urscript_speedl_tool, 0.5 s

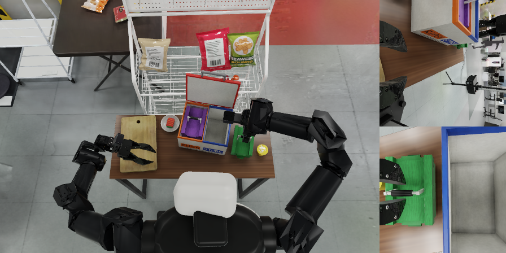R 257 1229 444, 1 100 0, 20 0 98, 27. L -190 1238 347, 89 41 -17, -19 0 -98, 47. Camera 1347, -1 93 38, 100 1 0

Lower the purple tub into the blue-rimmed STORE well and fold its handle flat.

speedl(in_tool([0.077, 0.004, -0.140, 0.00, 0.07, -0.02]), a=5) # right
rq_move(179) # right
speedl(in_tool([0.000, 0.000, 0.000, 0.00, 0.00, 0.00]), a=5) # left
rq_move(125) # left
